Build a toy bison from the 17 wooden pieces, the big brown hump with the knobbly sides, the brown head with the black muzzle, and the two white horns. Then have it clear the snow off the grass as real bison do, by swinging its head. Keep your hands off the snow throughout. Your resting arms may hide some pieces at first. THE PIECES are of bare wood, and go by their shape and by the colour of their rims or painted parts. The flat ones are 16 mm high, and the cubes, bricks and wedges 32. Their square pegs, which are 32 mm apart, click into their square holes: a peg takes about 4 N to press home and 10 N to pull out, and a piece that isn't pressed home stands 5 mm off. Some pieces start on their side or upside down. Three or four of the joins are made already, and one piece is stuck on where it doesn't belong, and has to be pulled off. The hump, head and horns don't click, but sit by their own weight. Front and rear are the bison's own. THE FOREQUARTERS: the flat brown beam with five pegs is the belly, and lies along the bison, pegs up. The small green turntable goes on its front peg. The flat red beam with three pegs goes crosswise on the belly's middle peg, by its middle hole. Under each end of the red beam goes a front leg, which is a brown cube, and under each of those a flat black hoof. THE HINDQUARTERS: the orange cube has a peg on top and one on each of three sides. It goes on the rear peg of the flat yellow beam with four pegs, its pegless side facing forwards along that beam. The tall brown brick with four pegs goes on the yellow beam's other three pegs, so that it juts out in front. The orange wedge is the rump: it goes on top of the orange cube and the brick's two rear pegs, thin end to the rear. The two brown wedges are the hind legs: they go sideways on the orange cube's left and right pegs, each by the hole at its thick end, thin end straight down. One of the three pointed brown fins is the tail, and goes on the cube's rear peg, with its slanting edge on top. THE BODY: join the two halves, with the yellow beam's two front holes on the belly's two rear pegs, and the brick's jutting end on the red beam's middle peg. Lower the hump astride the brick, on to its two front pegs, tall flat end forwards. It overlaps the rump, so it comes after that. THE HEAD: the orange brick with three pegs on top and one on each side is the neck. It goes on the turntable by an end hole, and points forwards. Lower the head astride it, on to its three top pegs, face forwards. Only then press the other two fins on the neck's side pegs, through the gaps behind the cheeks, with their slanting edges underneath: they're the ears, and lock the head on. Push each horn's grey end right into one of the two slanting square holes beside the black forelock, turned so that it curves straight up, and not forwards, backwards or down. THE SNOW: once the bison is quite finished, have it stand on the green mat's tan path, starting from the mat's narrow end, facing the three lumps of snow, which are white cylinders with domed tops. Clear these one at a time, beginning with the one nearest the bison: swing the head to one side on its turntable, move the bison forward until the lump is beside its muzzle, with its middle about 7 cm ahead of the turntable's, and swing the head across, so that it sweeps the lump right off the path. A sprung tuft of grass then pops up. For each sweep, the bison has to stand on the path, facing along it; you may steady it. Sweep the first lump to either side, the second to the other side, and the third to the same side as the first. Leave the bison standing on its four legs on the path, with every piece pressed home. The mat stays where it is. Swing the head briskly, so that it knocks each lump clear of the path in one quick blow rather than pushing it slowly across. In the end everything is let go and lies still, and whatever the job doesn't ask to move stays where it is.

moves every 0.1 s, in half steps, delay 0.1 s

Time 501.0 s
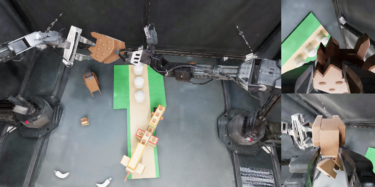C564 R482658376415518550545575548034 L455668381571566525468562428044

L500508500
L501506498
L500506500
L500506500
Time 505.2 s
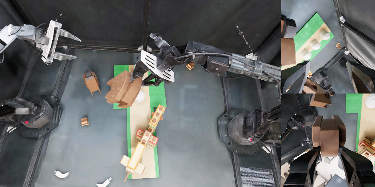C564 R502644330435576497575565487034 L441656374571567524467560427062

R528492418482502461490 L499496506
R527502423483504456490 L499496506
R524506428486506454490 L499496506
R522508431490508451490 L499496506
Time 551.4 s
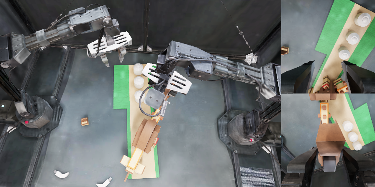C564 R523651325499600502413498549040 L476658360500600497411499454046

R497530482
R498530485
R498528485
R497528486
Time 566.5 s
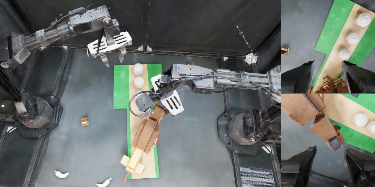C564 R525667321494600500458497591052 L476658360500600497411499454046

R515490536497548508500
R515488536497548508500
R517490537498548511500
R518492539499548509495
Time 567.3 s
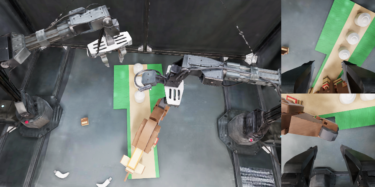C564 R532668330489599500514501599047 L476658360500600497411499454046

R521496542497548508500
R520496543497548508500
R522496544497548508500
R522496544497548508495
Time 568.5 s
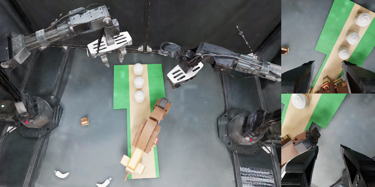C564 R544671346485599503584511553043 L476658360500600497411499454046

R527502547499548506495
R527502547499548506500
R527502547499548506500
R527502547499546506500
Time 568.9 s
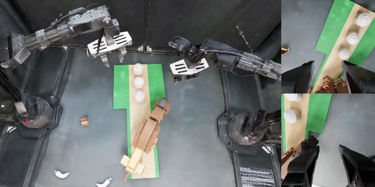C564 R548673351484599504595514526039 L476658360500600497411499454046

R527502547499546506500
R530502547499548506500
R530504547499548506500
R530504547499548506500
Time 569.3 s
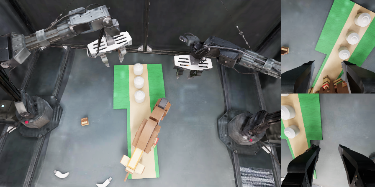C564 R552674356483598505599517501039 L476658360500600497411499454046

R530504547497548505500
R528504546497546505500
R530506547498546503500
R530510547498548503500
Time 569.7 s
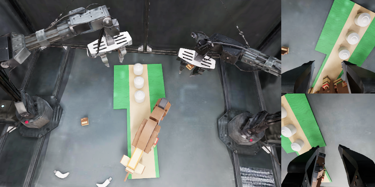C564 R556676361482598506594519473039 L476658360500600497411499454046

R530510547498548503500
R530512547498546503500
R531514545498546503500
R531516545496546502500
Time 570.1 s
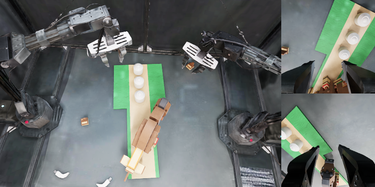C564 R560677367482598509580520444039 L476658360500600497411499454046

R531514545495546504500
R531514545497548505500
R532514543497548505500
R530514542498546503500
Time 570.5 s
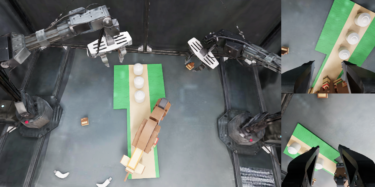C564 R563680372481598511560520423039 L476658360500600497411499454046

R530516542496546502500
R530516542496546502500
R531514541495546504500
R531512541497546505500
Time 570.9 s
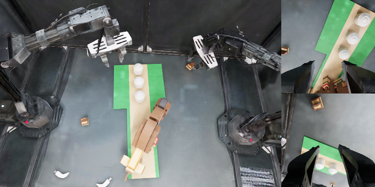C564 R566682377482598512536518408039 L476658360500600497411499454046

R529512540497546505500
R528514539497546505500
R529514537497546505500
R529514537497546505500
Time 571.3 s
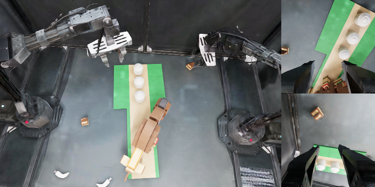C564 R568684381482597514508515401039 L476658360500600497411499454046

R530514535497546505500
R527516533497546505500
R526514530497546505500
R526514530497546505500
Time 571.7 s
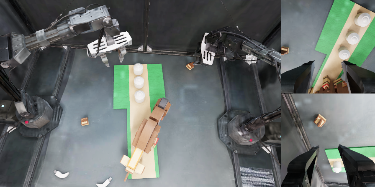C564 R570686386482597516479512403039 L476658360500600497411499454046

R527516529496546507500
R526516526496546507500
R526514523496546507500
R522514521496546507500
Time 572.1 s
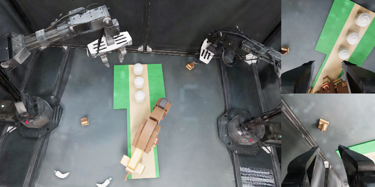C564 R571688388482597517455508411039 L476658360500600497411499454046

R521514520496544507500
R518514516496544507500
R517514515495546508500
R516520512497530505500
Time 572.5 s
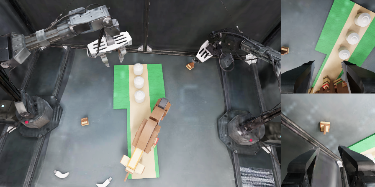C564 R572690391482596519432502427039 L476658360500600497411499454046

R516526512497514501500
R513526510499506497500
R513522510
R512520507
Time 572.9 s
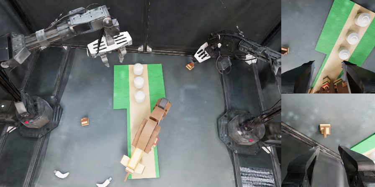C564 R572694392482596520424499435039 L476658360500600497411499454046

R514520508
R512520507501504498500
R513516506
R512510507
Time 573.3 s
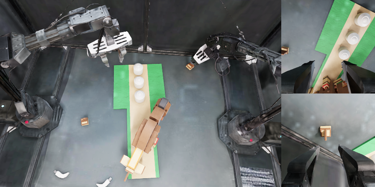C564 R572696392482596520423499436039 L476658360500600497411499454046

R513506506
R513504506
R513504506
R513504506
R511504505
R512502507
R512502507
R513504506
R512500507
R510500506
R512502507
R513504506
R510520511
R508532514501500498500
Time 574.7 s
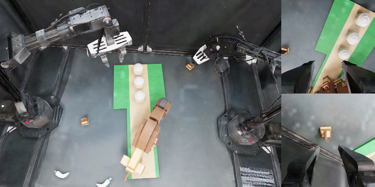C564 R572698392482596520423499436039 L476658360500600497411499454046

R506538513
R510526511
R511524509
R510522511
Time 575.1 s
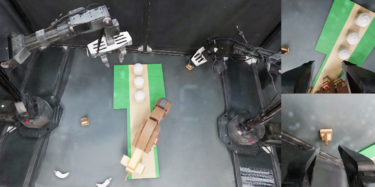C564 R571702393482596520423499436039 L476658360500600497411499454046

R511522509
R510518511501498498500
R510518511
R511518509
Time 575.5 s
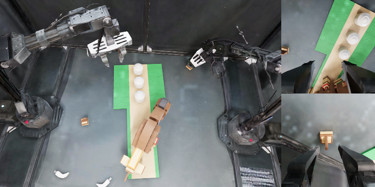C564 R571706394482596520424499435039 L476658360500600497411499454046

R511518509
R514512508
R513508506
R513504506
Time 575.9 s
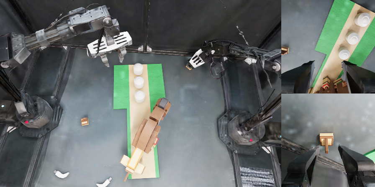C564 R570708395481596520424499435039 L476658360500600497411499454046

R513504506
R513502506
R513502506
R513500506
R513502506
R513502506
R513500506
R513502506
R513502506
R513502506
R511502505
R508500505
R506500501
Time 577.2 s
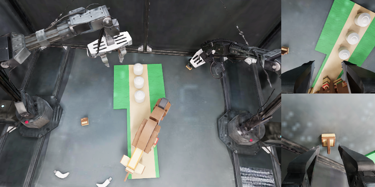C564 R571708395482596520423499436039 L476658360500600497411499454046

hold
hold
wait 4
R500500500500498500462 L520504479504514500505
R500500500500500500462 L540508459507528500505
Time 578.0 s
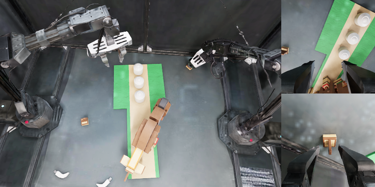C564 R572708395482596520424499435032 L476658360500600497411499454047

R500470500500500500476 L556510441507536500506
R498440499 L562510435506536499500
R496444502 L540506459504522500500
R495454504508488491500 L540506462504520500500
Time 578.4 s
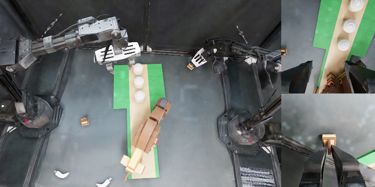C564 R573705394483597518425499434005 L484659351500600501404500471053

R493466500512476481496 L548506457504522500500
R488466493515468476496 L557506443506528499506
R483466485516464475496 L560506434506530499506
R482468477516464475496 L561506437506530499506
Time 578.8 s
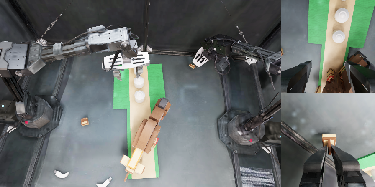C564 R574701393492598521435511425005 L492660344500600503401501484057

R484472469516464475496 L559508440507528500500
R483476459513462475496 L559508440507528500500
R485480455511462474496 L558508437507530500500
R486482451511462474496 L558510437507532500500
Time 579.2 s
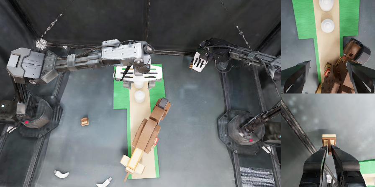C564 R572698387502596528456526414005 L503662334501600506400501500062

R487484449513460475496 L559508440506532499500
R485484448513460475496 L557510439506534499500
R485484448512460477496 L556514441508536498500
R485486446514460478496 L552518447508540498500
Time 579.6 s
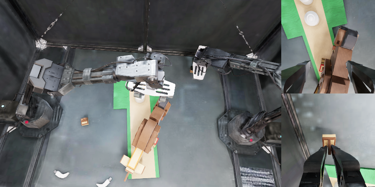C564 R571696380508593535479535409005 L512664326502600509402500518062

R485488446514458478496 L546524453508544498500
R485488446514458478496 L531532472508536498500
R485488448514458481496 L519542488507526497500
R485490448514458481496 L508530498504514498500
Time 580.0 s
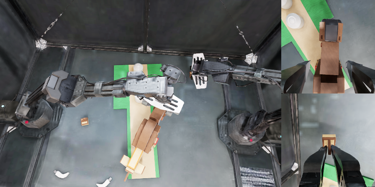C564 R569694369510589545510544411005 L521671319504599513409498542062

R485490448514458481496 L503502499502506497500
R483492447516456482496 L498476499501502494500
R485492448516456482496 L499472497500502493500
R485492448518456483496 L498472496500502493500
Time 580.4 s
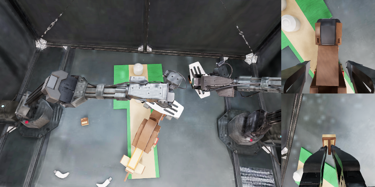C564 R567693361507584554537549421005 L522677319503599514411496546062

R484492450517456485496 L498474496
R484494450517456485496 L498474496
R483494452518456486496 L498474496
R483494452518456486496 L497472498
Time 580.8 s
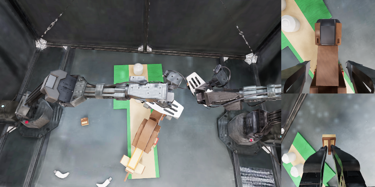C564 R565692353500579562557551436005 L522677319504599514411497546062

R485494453518456486496 L498472496
R485494453520456487496 L498474496
R483494452521456489496 L498474496
R483496452521456489496 L499472497
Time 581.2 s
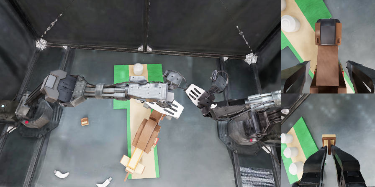C564 R563691344487571569577551462005 L522677319504599514411497546062

R484496454521456489496 L499472497
R484496454522458490496 L498474496
R484496454522456490496 L499474497
R484496454522456490496 L499472497
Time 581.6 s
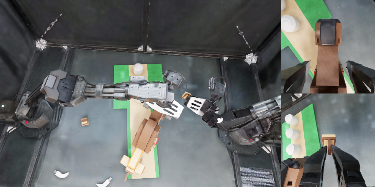C564 R561691338474565571585550485005 L522677319503599514411497546062

R482496453523458493496 L498474496
R484496454526458493496 L498474496
R482498453526458493496 L499472497
R482498453526458493496 L499472497
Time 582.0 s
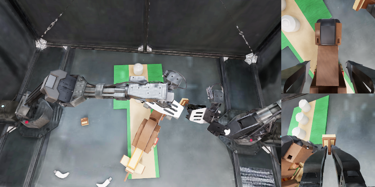C564 R558690331458558570588546514005 L522677319504599514411497546062

R481500455528460494496 L498472496
R481500455529460495496 L499474497
R481500455530460493496 L499472497
R483500456532460494496 L499472497
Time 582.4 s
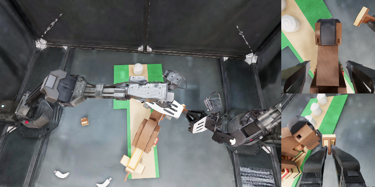C564 R554689323443549566582539542005 L522677319503599514411497546062

R482500458531460496496 L499474497
R480500460533462497496 L499472497
R481502462531466496496 L499478497
R486502473523476498496 L498486496
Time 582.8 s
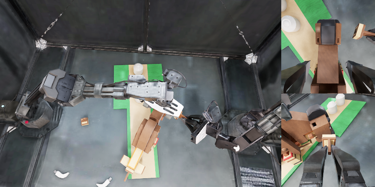C564 R551689317430540559570528565005 L522675319505599514411498546062

R488502478523478498496 L499490497
R488502481524478499496 L499492497
R488504481524478499496 L499492497
R491502485517484499496 L499492497
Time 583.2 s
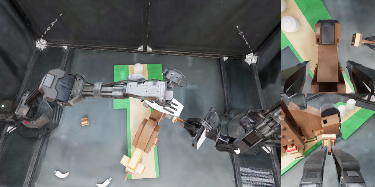C564 R548689313422533552559516579005 L522674319505599513411499546062

R490502489515486498496 L499492497
R488506493517486499496 L499492497
R486506496520486498496 L499492497
R488506497517488499496 L499492497
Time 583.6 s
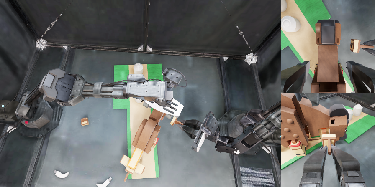C564 R546689311418530548553509585005 L522674319505599513411499546062

R493504500510494499496 L499492497
L499492497
L499494497
L500496496
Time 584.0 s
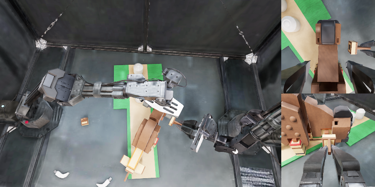C564 R544689310416527546549503587005 L522674319506599514411499546062

hold
hold
hold
hold
